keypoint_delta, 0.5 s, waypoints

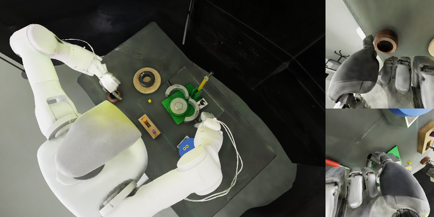R 190 1062 174, -22 97 -13, -66 -25 -71, 23, tips -48 -80 197, -44 -109 196, -27 -77 97, -7 -79 92, 11 -87 82. L -325 1067 371, 0 100 -1, 90 0 -45, 90, tips -61 44 196, -63 150 196, -27 78 99, -5 79 94, 13 85 84. Camera 1119, -2 97 24, 100 2 0

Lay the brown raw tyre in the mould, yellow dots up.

R500500500503501503497499497t500500500i500501500 L499531499494499503507499496t501501500i500500500
